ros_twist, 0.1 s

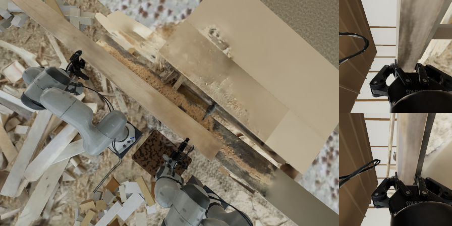R 244 8 26, 100 6 -1, -1 -1 -100, 53. L 247 1038 26, 94 33 -1, -1 -1 -100, 53. Camera 196 127 1094, 11 9 -99, 63 -78 0

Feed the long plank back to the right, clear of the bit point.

right_twist: {linear: {x: 0.000, y: 0.000, z: 0.000}, angular: {x: 0.00, y: 0.00, z: 0.00}}
right_gripper: {position: 0.013}
left_twist: {linear: {x: 0.000, y: -0.001, z: 0.007}, angular: {x: 0.00, y: 0.00, z: 0.00}}
left_gripper: {position: 0.012}
